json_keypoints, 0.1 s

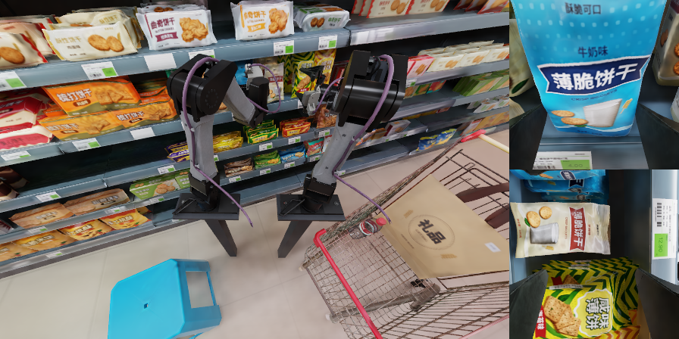R 410 -156 130, 46 89 -1, 4 -1 100, 87. L 454 55 46, 95 30 -6, 30 -95 -3, 86. Camera -259 8 441, 61 2 -79, 1 -100 -1
{"right": {"points": [354.1, -262.5, 131.4, 407.8, -155.8, 76.9, 411.8, -156.6, 183.4]}, "left": {"points": [339.4, 19.1, 53.2, 469.5, 4.7, 44.6, 437.5, 106.1, 47.9]}}

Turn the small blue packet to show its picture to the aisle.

{"right": {"points": [354.1, -262.5, 131.2, 407.8, -155.8, 76.4, 411.9, -156.6, 183.3]}, "left": {"points": [343.0, 18.2, 64.7, 473.5, 3.6, 61.1, 441.1, 105.5, 62.2]}}
